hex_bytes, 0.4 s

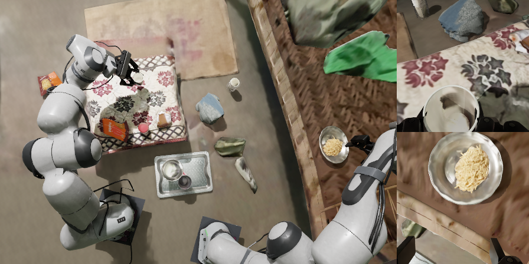R 736 795 38, 0 100 0, 67 0 -74, 85. L -132 1153 425, 68 71 -14, -24 3 -97, 49. Camera 1386, 15 98 14, 99 -15 0

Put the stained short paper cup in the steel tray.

8008008008008008000758007FC80180E7F37FE724
